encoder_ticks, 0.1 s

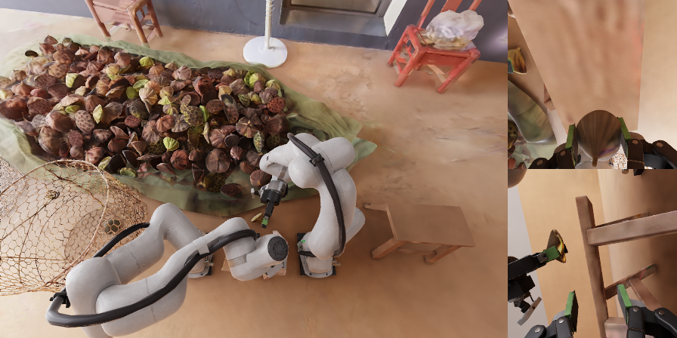R joints 38 23 -10 -145 50 79 -81, 69 -35 165, -94 34 1, -1 0 -100, 52. L joints -45 -58 -54 -153 -35 93 30, -64 37 239, 10 25 -96, -99 13 -6, 52. Camera -195 33 1257, 46 -2 -89, 0 -100 2
2481,2304,1933,396,2618,2942,1123,52,1540,1384,1430,304,1650,3107,2387,52

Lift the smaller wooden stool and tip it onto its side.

2481,2304,1933,396,2618,2942,1123,52,1561,1369,1480,325,1697,3060,2373,12
